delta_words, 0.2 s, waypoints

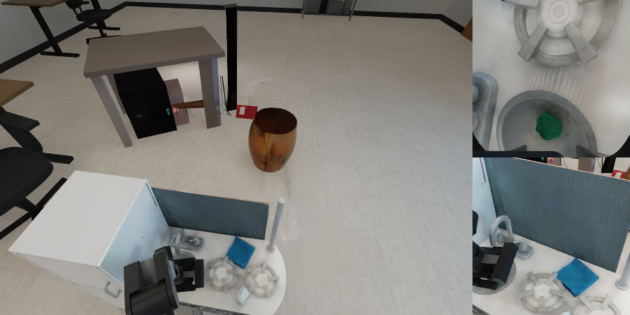R -231 996 283, 23 92 31, 9 30 -95, 62. Camera 1031, 0 73 69, 100 0 0

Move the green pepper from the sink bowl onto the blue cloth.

R left 1 down 5 away 1 tipaway 0 open 1
